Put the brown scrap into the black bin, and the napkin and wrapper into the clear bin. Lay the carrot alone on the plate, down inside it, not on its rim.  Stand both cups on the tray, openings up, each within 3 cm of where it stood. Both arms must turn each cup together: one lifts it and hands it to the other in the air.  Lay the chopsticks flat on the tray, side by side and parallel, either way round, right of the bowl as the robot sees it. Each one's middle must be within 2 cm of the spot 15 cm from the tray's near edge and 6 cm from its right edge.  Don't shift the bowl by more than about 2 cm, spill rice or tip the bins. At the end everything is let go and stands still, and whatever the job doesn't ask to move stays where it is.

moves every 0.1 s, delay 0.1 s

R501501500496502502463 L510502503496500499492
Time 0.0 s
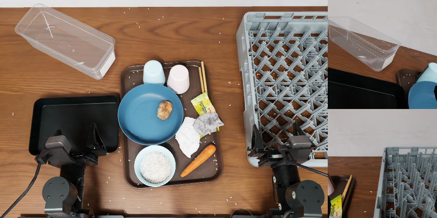C570 R568675304492505600600503508098 L442679303495512599596473508097

R502502499492504504463 L520504505492500499492
R504499499488506506482 L528503507489499498500
R506488499489509507500 L525494509490494497500
R508486499489510508500 L524492511490491496500
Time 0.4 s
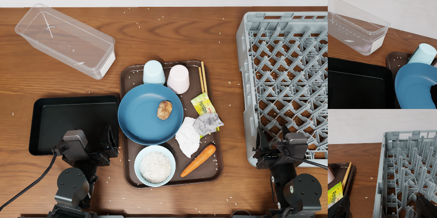C570 R567680304494522597600508505061 L455685305504528596597476503090

R509488499489511509500 L524493512489490495500
R509488500492510507500 L517491510493490494500
R507487500492510508500 L520490511493490493500
R506488500490510508500 L527493512491492493500
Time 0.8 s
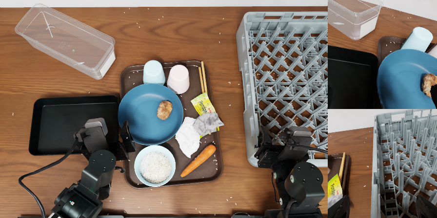C570 R569681303500538593599514494061 L464687308501544590597477510090

R506487501492509507500 L528493512492494493500
R506487501492510508500 L530493512492494492500
R506489501490510508500 L534494512491495492500
R505488502492509507500 L534493513492495492500
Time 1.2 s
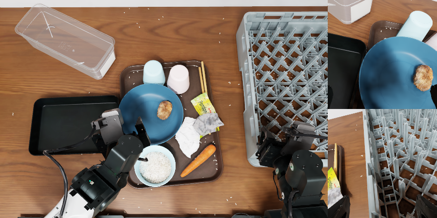C570 R570682302504553585597519483061 L474690311499559581596479516090

R505488503492509508500 L536494513491496492500
R505489501491510508500 L539496513489497492500
R504488502492509507500 L539496511490498492500
R505488503492509507500 L542498511489498491500
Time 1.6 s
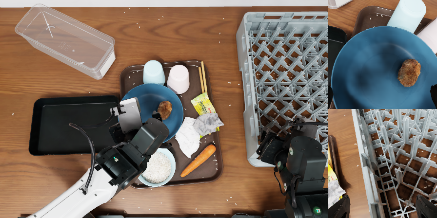C570 R571683301506566575594522474061 L484691315498570572595480522090

R506489503491510508500 L545500510488499491500
R505489504492509507500 L542499510489499491500
R503490504492508508500 L543500509488499491500
R502490503490509509500 L546501509486499491500
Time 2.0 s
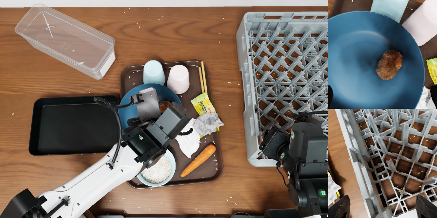C570 R573683300509578563590521462061 L495693318500580560594481526090

R501490504492508509500 L544501509488500492500
R501490505492508509500 L545502508487500492500
R501492504490508509500 L546502508486500492500
R501490505492507508500 L544502508487500492500
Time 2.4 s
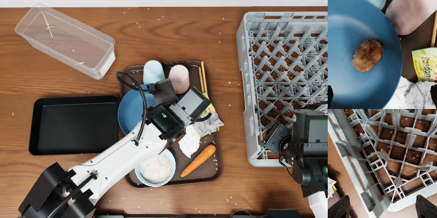C570 R574685299508588546585519450061 L508694321502588547594482530090

R501491506492507508500 L545504507487500492500
R501492505492508508500 L544504506486500493500
R501493505492507508500 L544503506487500493500
R500492506496505506500 L532502503491500494500
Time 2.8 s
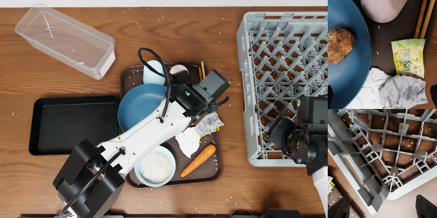C570 R575685299504594533580516442061 L519697325506594533593483533090

R499492506498505505500 L528501502493500494500
R499492505498504505500 L525500501493499496500
R501493505497505504500 L525501503494499496500
R501493505498504504500 L523502502494499496500
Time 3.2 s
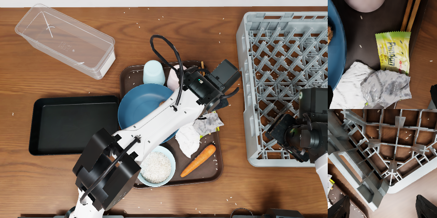C570 R575685299502597526577515438061 L525697326508596525592483534090

R500492506499503503500 L520502501495500497500
R500492505499503503500 L518501501496500497500
R500493506499503503500 L517501500496500497500
R501493505500503503500 L516501500496500497500
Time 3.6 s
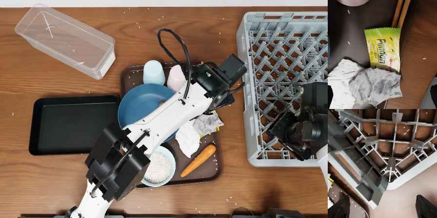C570 R575685299500598521575514436061 L529698327509597521592484535090

R501493505500503503500 L516502500496500497500
R501493505501503502500 L514502500497499498500
R500493506501502502500 L510501499
R500493505 L508501499
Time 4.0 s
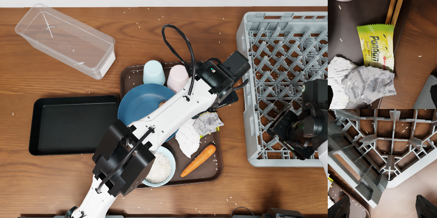C570 R575686299499598519574513434061 L531698327510598518592484535090

R500493505 L507500499
R500495504 L507500499
R500497502 L507501498
L505501498
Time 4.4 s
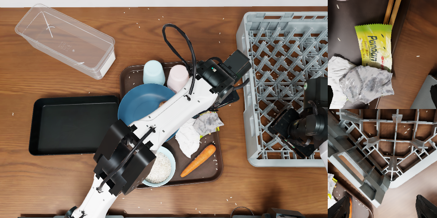C570 R575684300498598521573515433061 L532698327511598518592483536090

L503501498
hold
hold
hold
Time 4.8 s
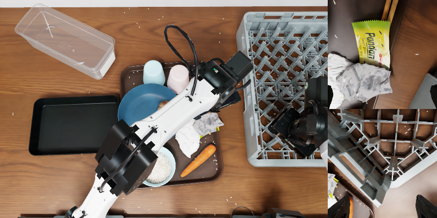C570 R575684300498598521573515433061 L533698327511598517592483536090

L500508501499502499500
L499516500498503499500
L498527501497505499500
L494537498496505501500
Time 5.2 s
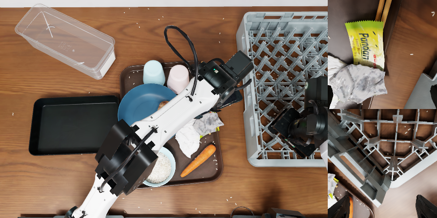C570 R575684300498598521573515433061 L535700328515597518591480535090

L493530498496505502500
L491528498496503503500
L492525501498502502500
L491526501
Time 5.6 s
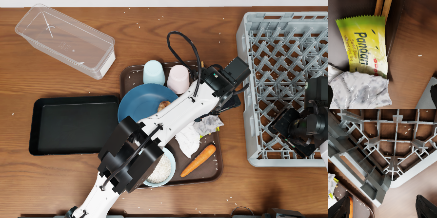C570 R575684300498598521573515433061 L536707327516598516592480532090

L489522500498501503500
L489520500498501503500
L491517501
L490518501
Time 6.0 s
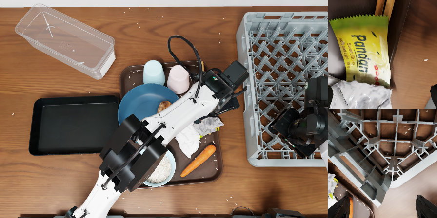C570 R575684300498598521573515433061 L536712327515598515593480532090

L490519500498501503500
L490519500498501503500
L490519501
L490516501
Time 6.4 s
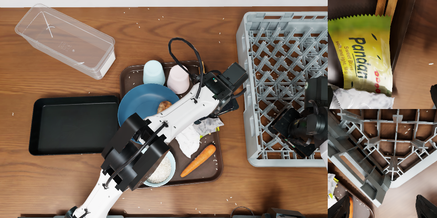C570 R575684300498598521573515433061 L536715327515598515593481532090

L490513500
L490511500
L490510501
L490510500
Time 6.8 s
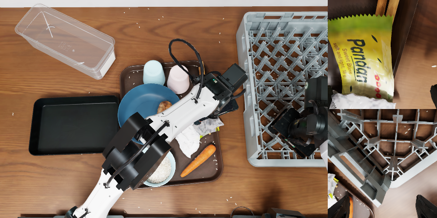C570 R575684300498598521573515433061 L536716327515598515593481532090

L490510500
L491507501
L495504501
L498501501
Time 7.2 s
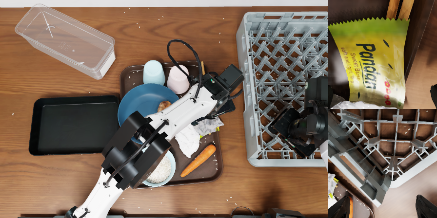C570 R575684300498598521573515433061 L534718328513598514593483532090

hold
hold
hold
L500500499500500500460
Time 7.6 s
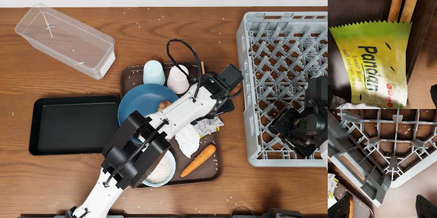C570 R575684300498598521573515433061 L534718328513598514593483531090

L500500499500500500460
L500500500500500500473
L501499500501500499491
L500499500500500499495
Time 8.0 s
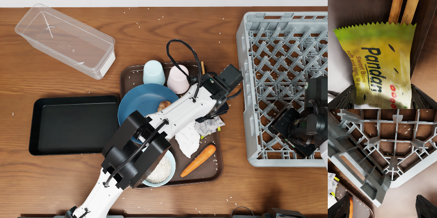C570 R575684300498598521573515433061 L534718328513598514593483531043

hold
hold
hold
hold
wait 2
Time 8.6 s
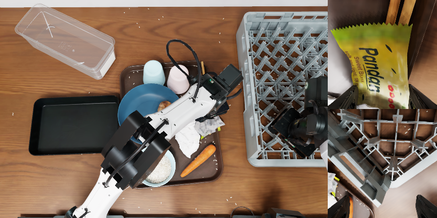C570 R575684300498598521573515433061 L534718328514598514593482531042

hold
L499500499500499501522
L499500499500499501522
L500499500500500500511
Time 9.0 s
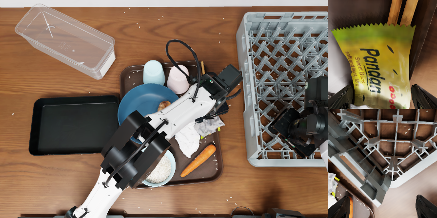C570 R575684300498598521573515433061 L533719327513598513594484531063

L503496502
L503496502
L503496503
L503497503
L503499503
L503499503
L503499502
L503499502
L503499502
L503499502
L503499502
L502499502
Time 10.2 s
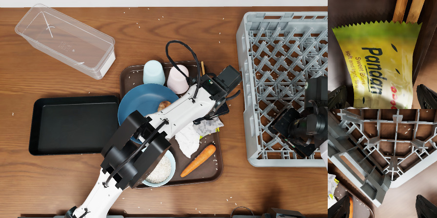C570 R575684300498598521573515433061 L533719327513598513593483531064

L502499501
hold
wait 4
L501500501500500500477
L501500501500500500477
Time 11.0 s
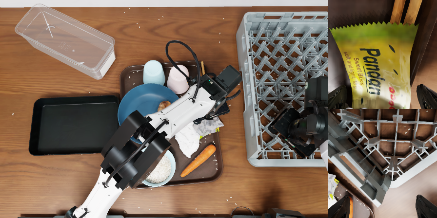C570 R575684300498598521573515433061 L534719327514598513593483531052

L501501500500500500489
L499502499500500501491
L499502499500500501492
L499502499500499501492
L499502499
L499502499
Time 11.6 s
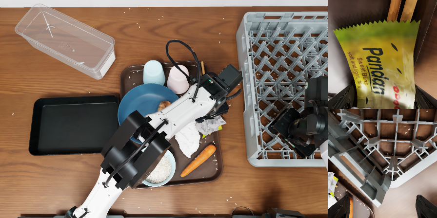C570 R575684300498598521573515433061 L534719328514598514593482532050

L499502500
L498502500
L498502500
L499502500
L499502500
L498502500
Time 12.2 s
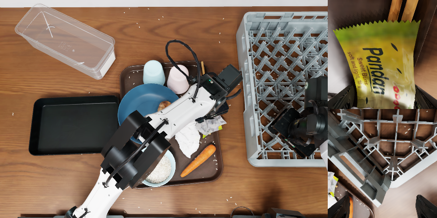C570 R575684300498598521573515433061 L534719328514598514593482532050

hold
hold
L502496503
L505491506
L506471507
